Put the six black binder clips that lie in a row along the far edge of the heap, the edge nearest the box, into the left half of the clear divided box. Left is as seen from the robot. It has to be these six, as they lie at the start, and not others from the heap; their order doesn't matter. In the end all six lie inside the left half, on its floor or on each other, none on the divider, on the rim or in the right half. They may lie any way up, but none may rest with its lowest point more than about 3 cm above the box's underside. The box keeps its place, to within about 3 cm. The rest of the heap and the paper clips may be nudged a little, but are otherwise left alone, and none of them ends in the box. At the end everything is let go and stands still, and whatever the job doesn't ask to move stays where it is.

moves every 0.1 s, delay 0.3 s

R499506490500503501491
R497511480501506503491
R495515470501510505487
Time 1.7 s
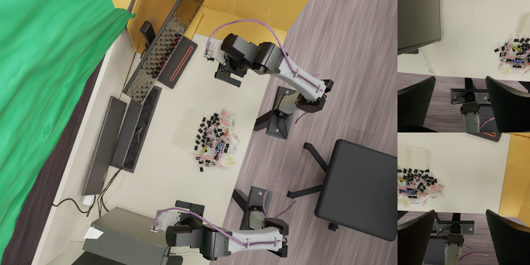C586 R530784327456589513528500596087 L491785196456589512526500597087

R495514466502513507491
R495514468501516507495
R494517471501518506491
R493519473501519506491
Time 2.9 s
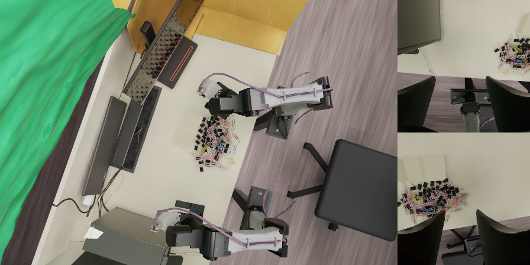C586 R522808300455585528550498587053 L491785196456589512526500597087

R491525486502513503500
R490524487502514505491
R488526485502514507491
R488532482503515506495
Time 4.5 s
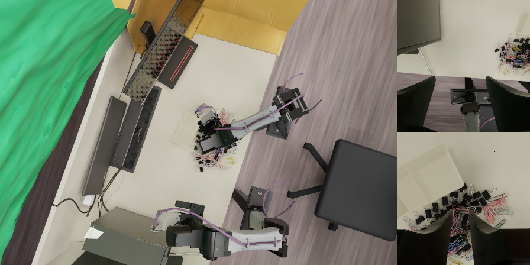C586 R512844284464579550580499560028 L491785196456589512526500597087

R493505500502506506500
R492505500502508507500
R493504500502506506500
R494501499501504505500
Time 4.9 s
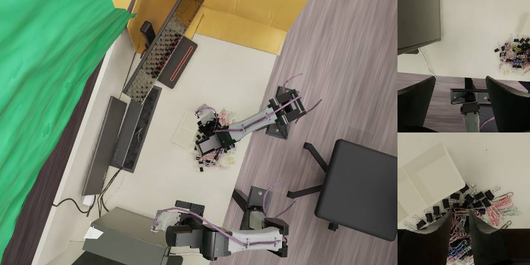C586 R511846284464578552583501556028 L491785196456589512526500597087

R495498499501503504500
R496498499501502504500
R496498499501501503500
R496498499502501503500
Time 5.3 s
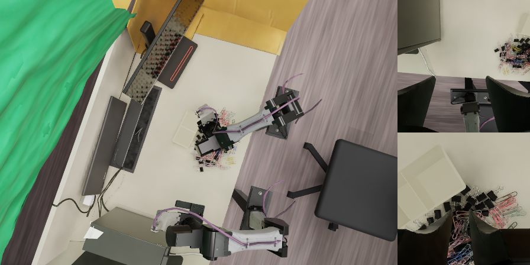C586 R510848284465577554585503552028 L491785196456589512526500597087

R497498500
R497499500
R497498500
R498499499
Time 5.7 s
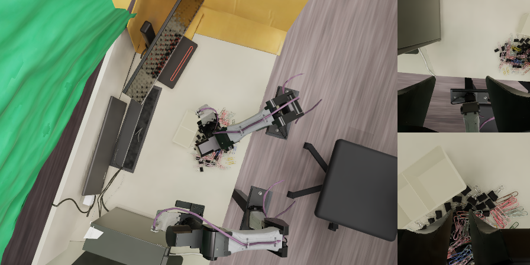C586 R510848284464576554586504551028 L491785196456589512526500597087

R499499499
R499499499
R499499499
R499499499
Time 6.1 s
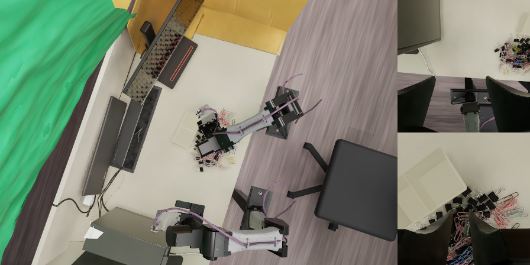C586 R510848284464575556586504551028 L491785196456589512526500597087

R499499499
R499499499
hold
R499499499
hold
R496506502502500500500
R493512504505500500500
R495511505505500500500
R495511506506500500500
R495509506506500500500
R496511507507500499500
R497508506506500499500
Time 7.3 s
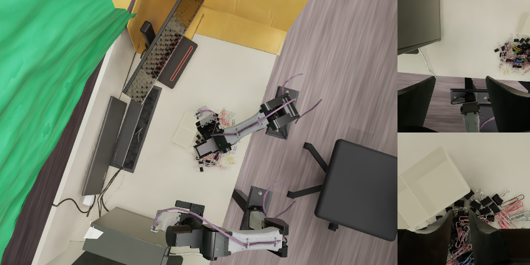C586 R508851284463573558586504550028 L491785196456589512526500597087

R497505504504500500500
R497505503
R497506502
R499506502
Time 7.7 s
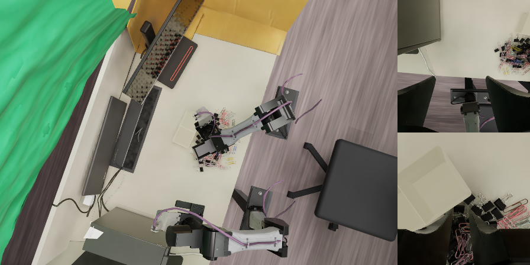C586 R507855286464570562587500550028 L491785196456589512526500597087

R501507502502500498500
R501507503502500498500
R500505502
R499502502
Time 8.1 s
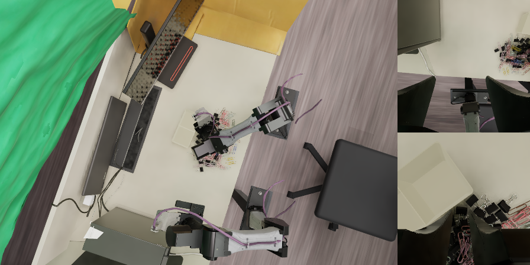C586 R506856285463569562587501550028 L491785196456589512526500597087

hold
hold
hold
hold
